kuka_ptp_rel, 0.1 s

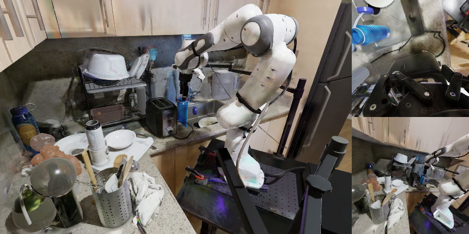R joints -33 -24 4 -146 4 131 -68, 388 -213 399, 13 -6 -99, -56 82 -13, 86. Camera -67 775 818, 40 -79 -46, -89 -45 0

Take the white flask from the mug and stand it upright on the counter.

PTP_REL {A1 1.50, A2 -0.66, A3 1.84, A4 -0.25, A5 1.65, A6 -0.17, A7 2.86}
GRIP(86.3)
